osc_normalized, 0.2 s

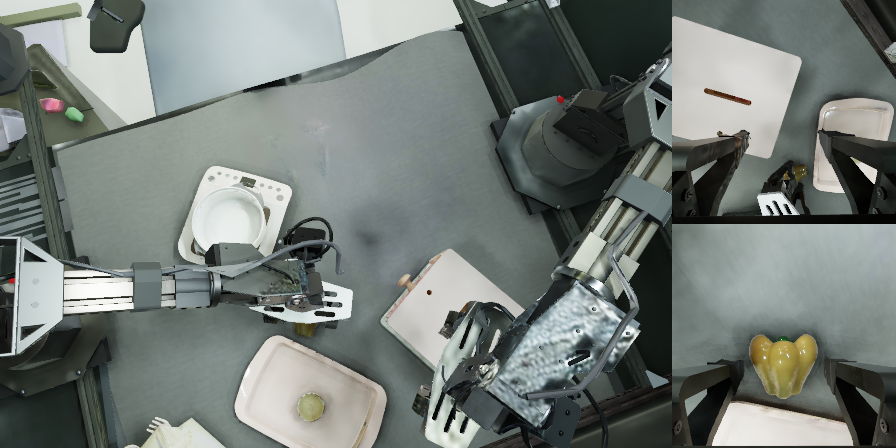R 130 -54 15, 16 -6 -99, 43 90 2, 60. L 241 98 183, 0 -1 -100, 72 -69 1, 60. Camera 150 -3 756, -21 6 -98, 33 95 -1

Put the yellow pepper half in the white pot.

[-0.001, -0.002, 0.000, 0.000, 0.000, 0.000, -0.76, 0.000, 0.000, 0.000, 0.000, 0.000, 0.000, -0.90]
